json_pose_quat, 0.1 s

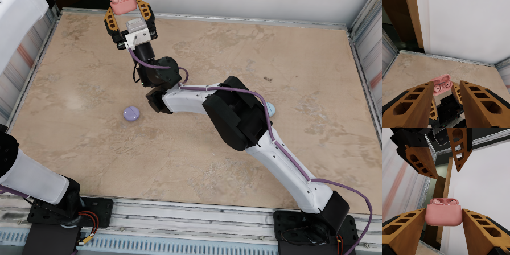R 432 196 286, 65 38 66, 40 -91 12, 60. L 424 206 371, 83 -12 -54, 3 -97 25, 39. Camera -125 8 716, 48 1 -87, 6 -100 2
{"right": {"position": [0.432, 0.196, 0.286], "rotation": [0.162, -0.391, -0.140, -0.895], "gripper": 0.060}, "left": {"position": [0.424, 0.206, 0.371], "rotation": [0.104, 0.874, 0.071, 0.469], "gripper": 0.039}}

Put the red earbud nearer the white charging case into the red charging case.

{"right": {"position": [0.425, 0.189, 0.288], "rotation": [0.261, -0.394, -0.189, -0.861], "gripper": 0.056}, "left": {"position": [0.401, 0.204, 0.375], "rotation": [0.207, 0.890, 0.022, 0.405], "gripper": 0.047}}
